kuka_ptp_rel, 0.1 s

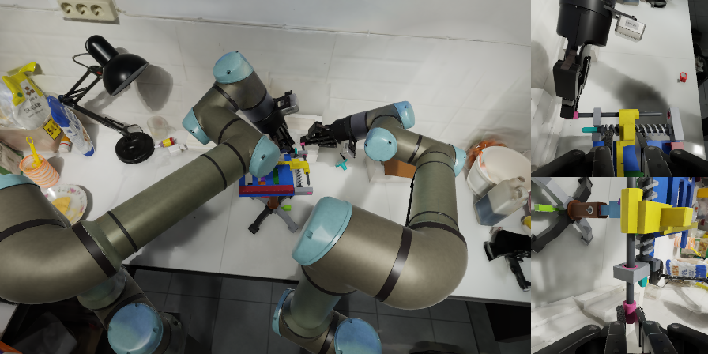R joints 67 -84 103 -97 -39 -30, 574 -141 283, 18 77 -60, -11 63 77, 12. L joints 48 -89 94 -119 -107 -140, 475 -85 368, 8 -48 -88, -99 -10 -3, 25. Camera -96 -38 1053, 56 2 -83, 6 -100 2

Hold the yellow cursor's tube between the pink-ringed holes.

R: PTP_REL {A1 -0.04, A2 -0.12, A3 0.17, A4 0.02, A5 -0.01, A6 -0.07}
R: GRIP(0.3)
L: GRIP(25.6)
